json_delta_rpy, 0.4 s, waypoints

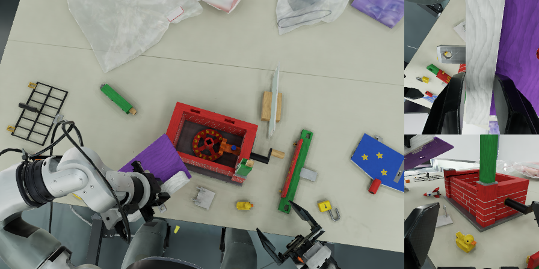R 175 -164 97, 64 76 13, 76 -65 2, 82. L 186 68 157, 15 -39 -91, 75 65 -15, 22. Camera 141 -16 837, 24 4 -97, 17 -98 0

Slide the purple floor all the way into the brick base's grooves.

{"right": {"position": {"x": 0.1, "y": 0.0, "z": 0.2}, "rotation": {"roll": 0.1, "pitch": -0.1, "yaw": -0.1}, "grip": 1.00}, "left": {"position": {"x": -32.3, "y": -40.3, "z": -26.1}, "rotation": {"roll": 10.4, "pitch": 1.7, "yaw": -25.3}, "grip": 0.00}}
